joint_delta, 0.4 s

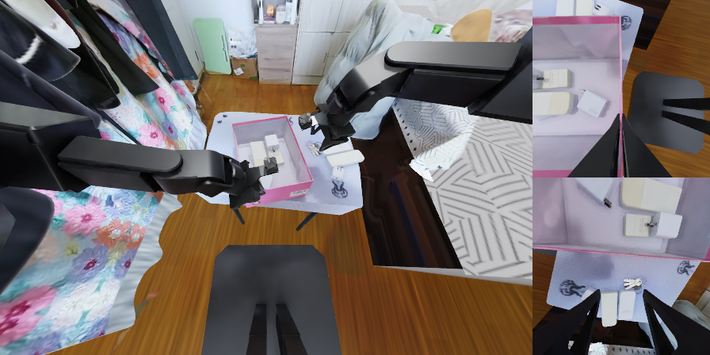R joints -84 39 97 -95 -60 47 57, 540 -136 134, 10 18 -98, 94 29 15, 60. L joints 69 -42 -105 129 62 13 -43, 386 37 95, 11 -55 -82, -98 -19 -1, 2. Torso joints 120. Base. Camera 220 24 472, 49 0 -87, 0 -100 0

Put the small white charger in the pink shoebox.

R518512473514630675422501 L500501501499499500502498 B500500500
